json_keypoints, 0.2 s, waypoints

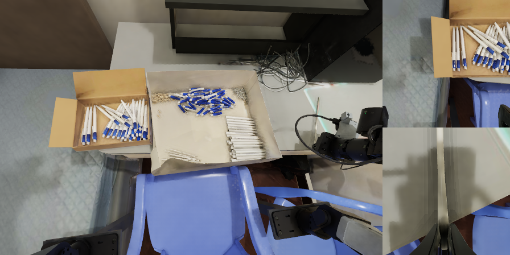R 218 -438 33, 25 -17 -95, -49 -87 3, 10. L 277 384 296, 45 0 -89, 2 -100 1, 98. Camera 153 35 530, 33 -8 -94, -11 -99 5
{"right": {"points": [188.0, -417.5, 147.7, 224.9, -425.5, 32.8, 210.2, -451.4, 33.8]}, "left": {"points": [223.1, 383.9, 403.4, 278.4, 325.1, 296.7, 276.4, 443.3, 296.1]}}

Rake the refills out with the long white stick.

{"right": {"points": [186.4, -420.9, 150.0, 227.8, -430.0, 37.2, 219.3, -448.1, 37.4]}}
